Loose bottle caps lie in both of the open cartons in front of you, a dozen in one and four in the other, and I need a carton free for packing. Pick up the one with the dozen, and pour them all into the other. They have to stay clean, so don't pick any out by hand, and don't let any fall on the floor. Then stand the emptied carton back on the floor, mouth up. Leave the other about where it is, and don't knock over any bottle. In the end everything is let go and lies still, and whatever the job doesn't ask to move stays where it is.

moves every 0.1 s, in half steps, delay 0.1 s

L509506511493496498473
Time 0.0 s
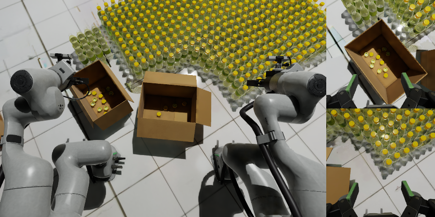C574 R618694340502589546600498501090e601649191 L396695341499589546600501500091e413649193

L518512522486492496473
L532524539474484490476
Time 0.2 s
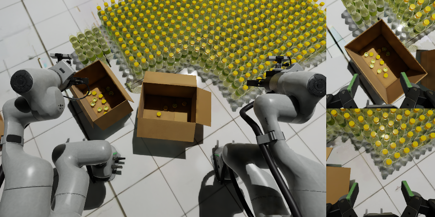C574 R618694340502589546600498501090e601649191 L396696341499589545600501500078e414648194

L546530556464480485485
L554536569455476483495
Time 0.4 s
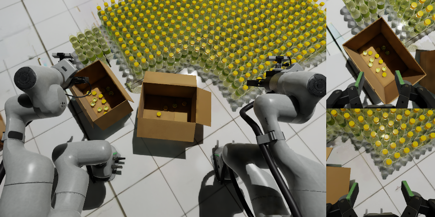C574 R618694340502589546600498501090e601649191 L399698342499592540600499505063e414643198

L558542577451474481500
L559546581448472481500
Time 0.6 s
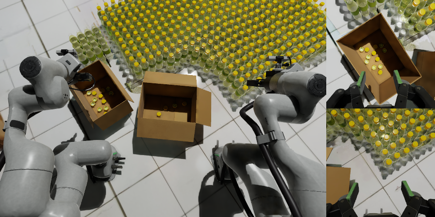C574 R618694340502589546600498501090e601649191 L402701346501595530599496512063e414636207

L559548581447472479500
L556550578447472479500
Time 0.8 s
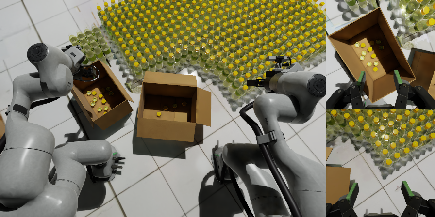C574 R618694340502589546600498501090e601649191 L406705350503598518598493519064e413630219

L554550575447472479500
L553552570449470480500
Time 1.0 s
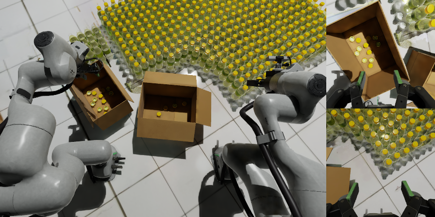C574 R618694340502589546600498501090e601649191 L409709355507600506596491527064e413625231

L552552566449470480500
L549554563449472480500
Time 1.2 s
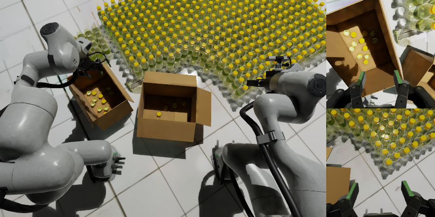C574 R618694340502589546600498501090e601649191 L412714358512599495593490535064e412623244

L544552557451474481500
L535536546463480486500
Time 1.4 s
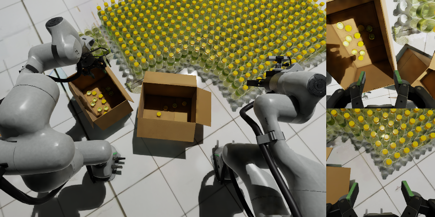C574 R618694340502589546600498501090e601649191 L415718361517597485590491542064e411622255

L529532541467482488500
L525524534473484489500
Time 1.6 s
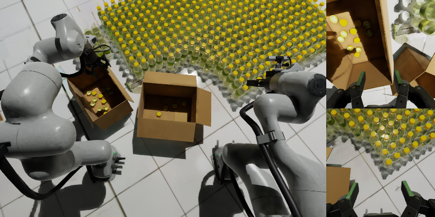C574 R618694340502589546600498501090e601649191 L416722364521595477588492547064e410623264

L523518528474484488500
L516510523482488491500
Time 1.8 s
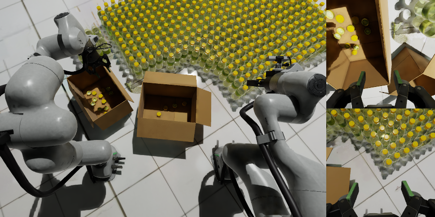C574 R618694340502589546600498501090e601649191 L418724365524593472586493550064e409624270

L514508520484490493500
L511506517484490493500
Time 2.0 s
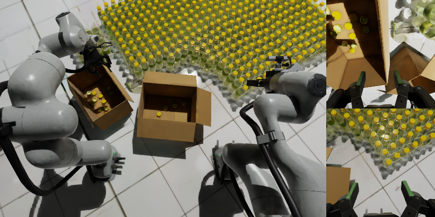C574 R618694340502589546600498501090e601649191 L419726366526592470585494552064e409624273

L513506515484490493500
L511508517485490491500
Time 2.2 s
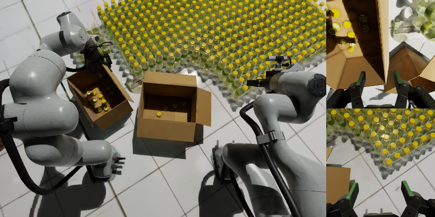C574 R618694340502589546600498501090e601649191 L419727366527590467584495554064e409625276

L510504515489492493500
L509504514489492493500
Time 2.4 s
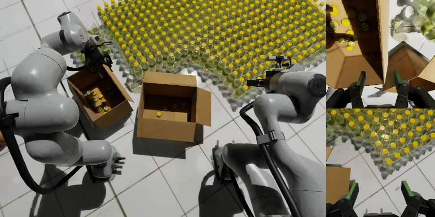C574 R618694340502589546600498501090e601649191 L420728367529589465583495556064e408626278

L510504512488492495500
L509500511491494495500
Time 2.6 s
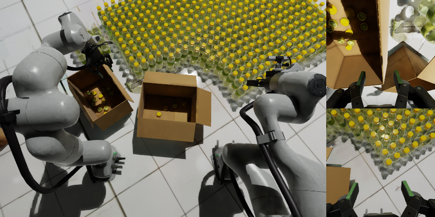C574 R618694340502589546600498501090e601649191 L420729367530588464582496557064e408627280

L506498511493494495500
L505494509495496497500
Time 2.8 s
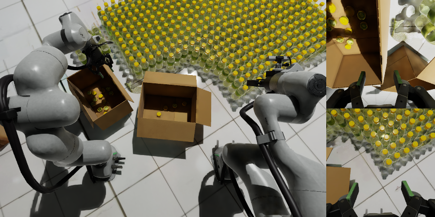C574 R618694340502589546600498501090e601649191 L420730368531588463582496558064e408627281

L504490507497496497500
L505490506
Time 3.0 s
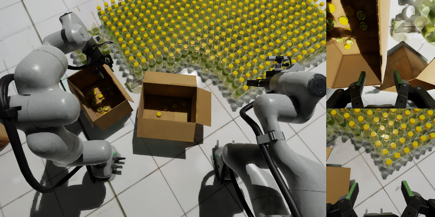C574 R618694340502589546600498501090e601649191 L420730368531587462581496558064e408627282

L505490506
L505490506
L505490506
L505490506
L504490505
L504490505
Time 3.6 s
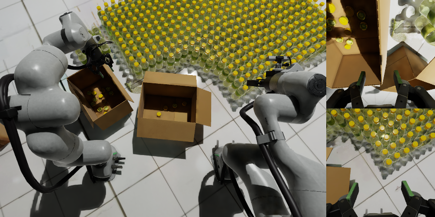C574 R618694340502589546600498501090e601649191 L420730368531587463581496558064e408627282

L504492505
L503494503
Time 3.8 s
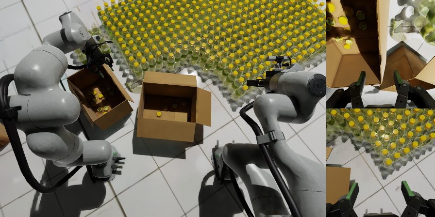C574 R618694340502589546600498501090e601649191 L420729368531587463581496558064e408627282

L503494503
L503496503
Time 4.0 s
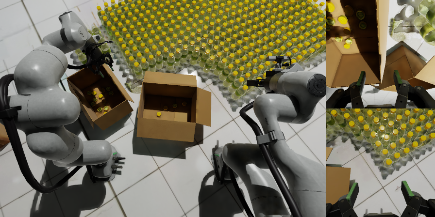C574 R618694340502589546600498501090e601649191 L421729368532587463581496559064e408627282

hold
hold
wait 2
